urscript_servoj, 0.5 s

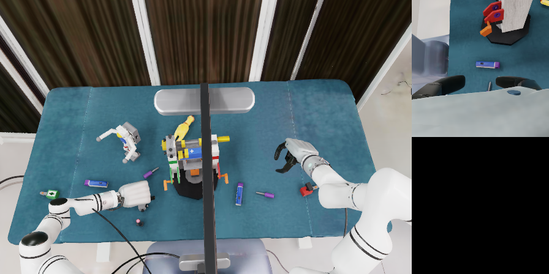R joints 82 -28 -21 -123 -29 28 10, 393 -251 257, -7 64 -76, 98 -8 -16, 40, tips -11 95 125, -26 126 149, -24 69 86, -40 74 74, -55 78 62. L joints -33 -90 -34 -41 -1 -61 163, 389 227 32, 26 3 -97, 12 -99 0, 54, tips -11 87 130, 2 134 152, 10 72 83, 28 75 80, 45 79 71. Camera -43 0 1238, 49 -2 -87, -6 -100 -1
servoj([1.4337, -0.4840, -0.3626, -2.1497, -0.5005, 0.4971, 0.1757]) # right
rq_move(159) # right
set_thumb([-0.011, 0.095, 0.125]) # right
set_index([-0.026, 0.126, 0.149]) # right
set_middle([-0.024, 0.069, 0.086]) # right
set_ring([-0.040, 0.074, 0.074]) # right
set_little([-0.055, 0.078, 0.062]) # right
servoj([-0.5776, -1.5686, -0.5958, -0.7182, -0.0140, -1.0686, 2.8501]) # left
rq_move(125) # left
set_thumb([-0.011, 0.087, 0.130]) # left
set_index([0.002, 0.134, 0.152]) # left
set_middle([0.010, 0.072, 0.083]) # left
set_ring([0.028, 0.075, 0.080]) # left
set_little([0.045, 0.079, 0.071]) # left

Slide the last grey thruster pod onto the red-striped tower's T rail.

rq_move(148) # right
set_thumb([-0.010, 0.095, 0.124]) # right
servoj([-0.5970, -1.6192, -0.5950, -0.6228, -0.0123, -1.1114, 2.8611]) # left
rq_move(230) # left
set_thumb([-0.012, 0.095, 0.120]) # left
set_index([0.003, 0.120, 0.150]) # left
